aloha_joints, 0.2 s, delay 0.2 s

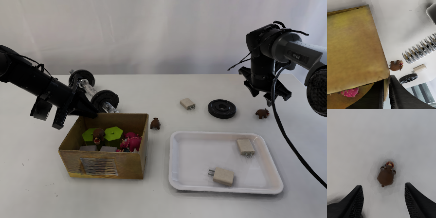R joints 6 142 -125 -19 67 71, 548 -318 82, 26 -35 -90, -85 -52 -4, 49. L joints -1 126 -93 -52 67 -55, 458 183 95, 17 -66 -73, 96 -5 27, 6. Camera -8 -16 457, 80 1 -60, 0 -100 -1
[-0.010, 2.196, -1.618, -0.904, 1.174, -0.962, 0.06, 0.100, 2.471, -2.183, -0.331, 1.161, 1.243, 0.49]

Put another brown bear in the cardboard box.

[-0.010, 2.196, -1.618, -0.904, 1.174, -0.962, 0.01, 0.083, 2.556, -2.209, -0.333, 1.136, 1.254, 0.51]
